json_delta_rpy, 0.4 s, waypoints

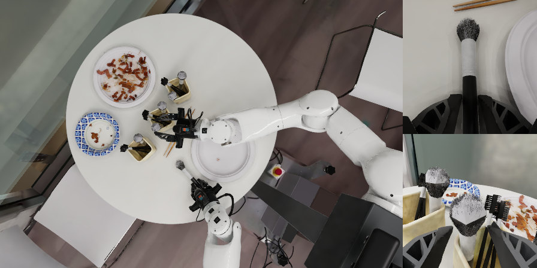R 646 -23 130, 86 37 -34, 43 -89 12, 39. L 410 103 14, 58 -21 -79, -34 -94 0, 17. Camera 457 -30 1112, 3 -5 -100, -87 -49 0

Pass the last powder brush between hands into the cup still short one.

{"right": {"position": {"x": 0.2, "y": -0.3, "z": 0.6}, "rotation": {"roll": 0.1, "pitch": -0.4, "yaw": -0.3}, "grip": 0.59}, "left": {"position": {"x": 1.5, "y": 1.2, "z": 13.6}, "rotation": {"roll": 0.0, "pitch": 0.1, "yaw": 0.6}, "grip": 0.00}}
